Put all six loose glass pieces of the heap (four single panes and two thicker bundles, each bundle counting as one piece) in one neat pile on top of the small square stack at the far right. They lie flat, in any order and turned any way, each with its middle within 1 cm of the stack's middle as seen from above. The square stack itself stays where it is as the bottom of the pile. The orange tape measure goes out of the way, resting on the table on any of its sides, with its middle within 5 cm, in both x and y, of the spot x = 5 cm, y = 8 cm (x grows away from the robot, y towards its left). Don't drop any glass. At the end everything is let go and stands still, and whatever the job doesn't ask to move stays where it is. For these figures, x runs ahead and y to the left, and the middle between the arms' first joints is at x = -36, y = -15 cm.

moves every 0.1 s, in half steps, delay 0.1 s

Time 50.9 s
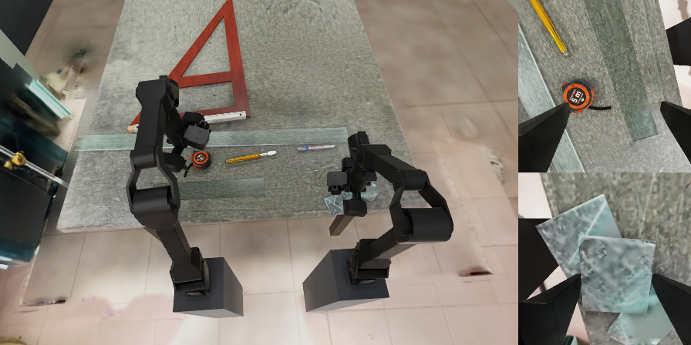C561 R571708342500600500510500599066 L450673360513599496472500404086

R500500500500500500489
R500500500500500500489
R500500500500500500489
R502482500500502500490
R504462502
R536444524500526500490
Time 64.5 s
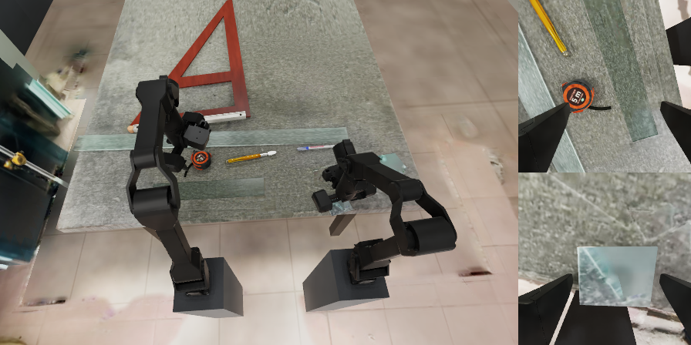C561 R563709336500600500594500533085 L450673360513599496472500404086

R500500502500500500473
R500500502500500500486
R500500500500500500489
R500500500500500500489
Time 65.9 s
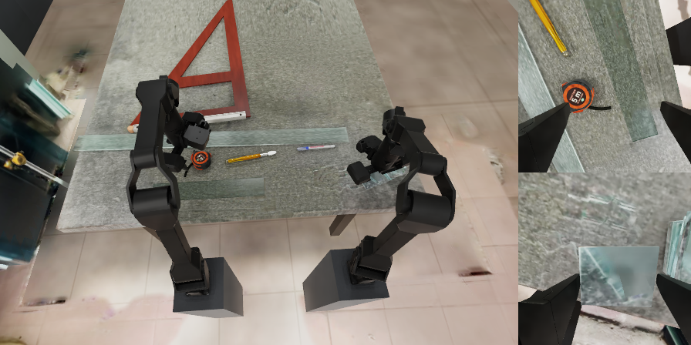C561 R591696355500600500593500538070 L450673360513599496472500404086

R600496564500494500490
R569498546
R548498533500496500490
R521500515
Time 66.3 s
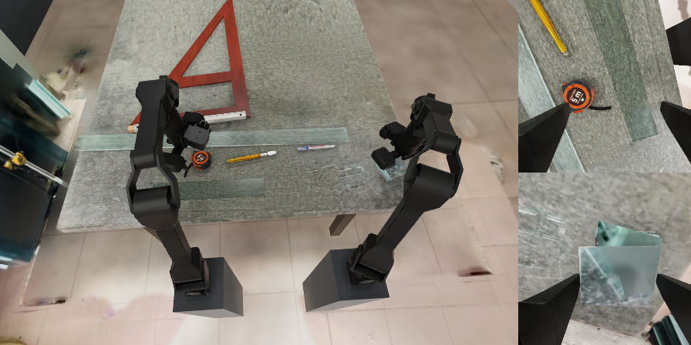C561 R609696366500600500591500541070 L450673360513599496472500404086

R506500504
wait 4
R500506500
R502512502
R502518500
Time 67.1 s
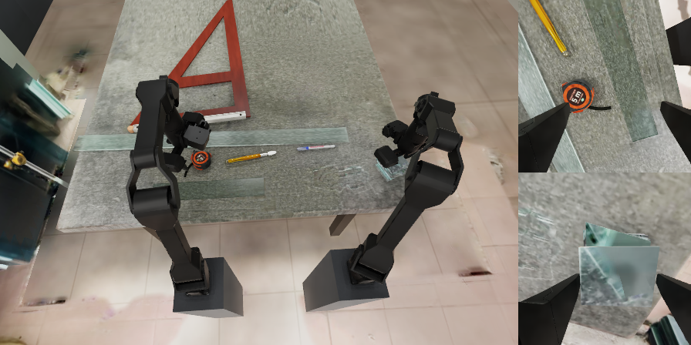C561 R611697367500600499591500542070 L450673360513599496472500404086

R500518500
R500512500
R500508502
hold
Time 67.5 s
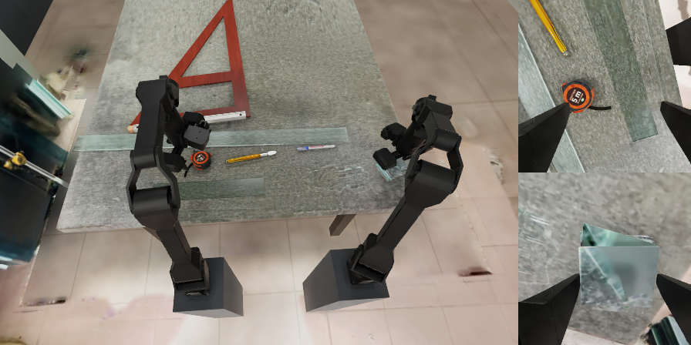C561 R611700367500600499591500542070 L450673360513599496472500404086

hold
hold
hold
R500500498500500500517
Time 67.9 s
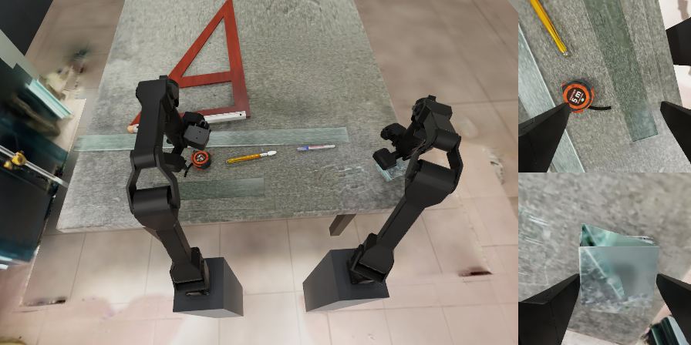C561 R611700367500600499591500542070 L450673360513599496472500404086

R500500500502500500517
R500500500500500500512
hold
hold
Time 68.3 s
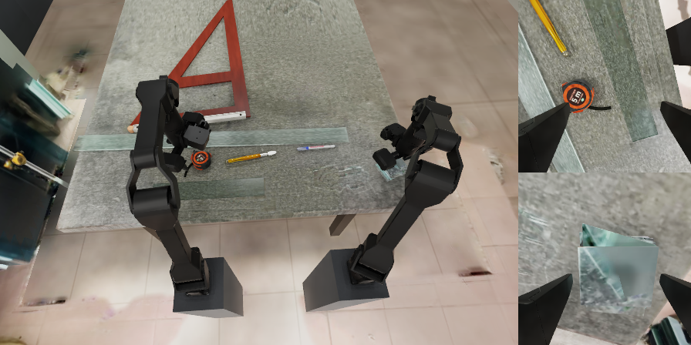C561 R611700367500600500591500542085 L450673360513599496472500404086

hold
hold
R500484498
R500468500
R500442494
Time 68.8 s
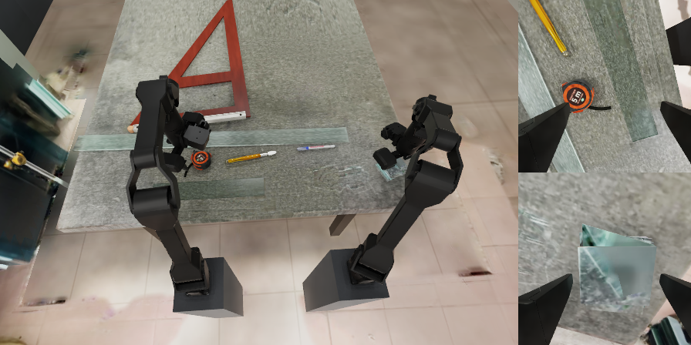C561 R611697367500600500591500542085 L450673360513599496472500404086

R499424486
R500414474
R502414466
R502434468
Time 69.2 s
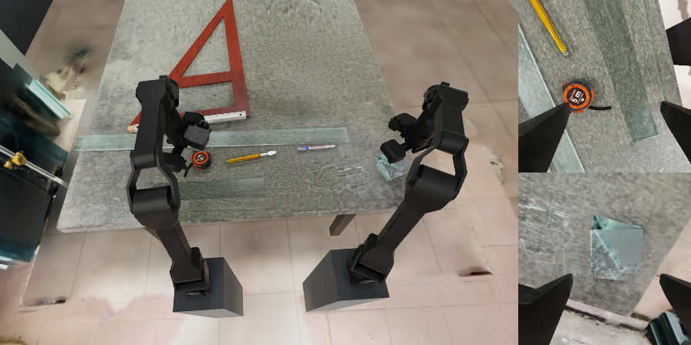C561 R611683364500600499591500542085 L450673360513599496472500404086

R500452474
R501478486
R502492496
hold
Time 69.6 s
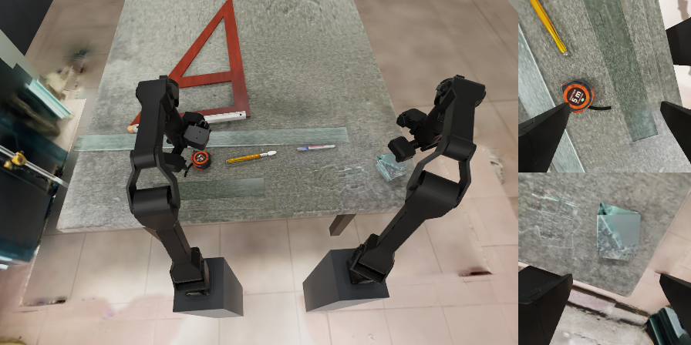C561 R611675360500600499591500541085 L450673360513599496472500404086

hold
hold
hold
hold
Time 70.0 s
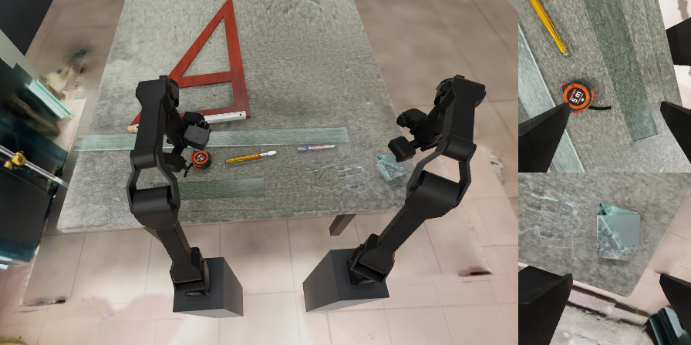C561 R611675360500600500591500541085 L450673360513599496472500404086

hold
hold
hold
hold
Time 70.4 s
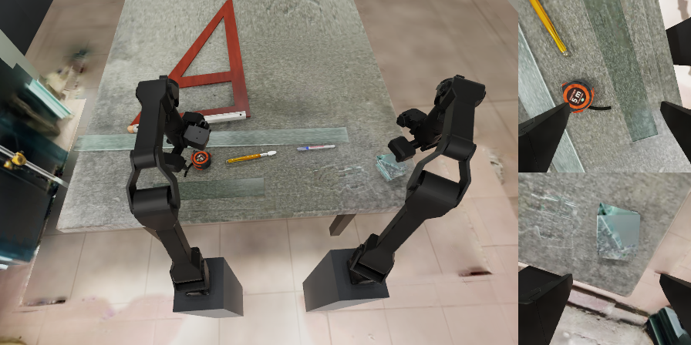C561 R611675360500600499591500542085 L450673360513599496472500404086

hold
hold
hold
hold
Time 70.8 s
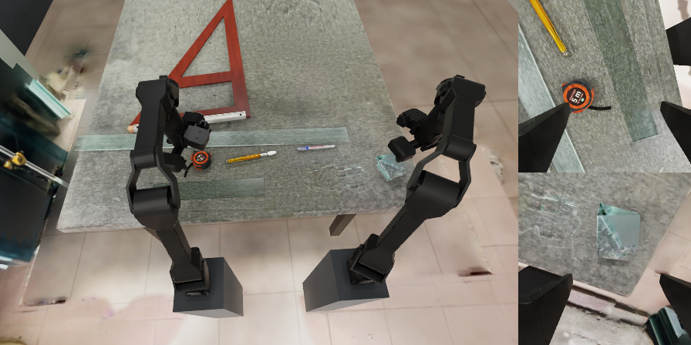C561 R611675360500600499591500542085 L450673360513599496472500404086

done
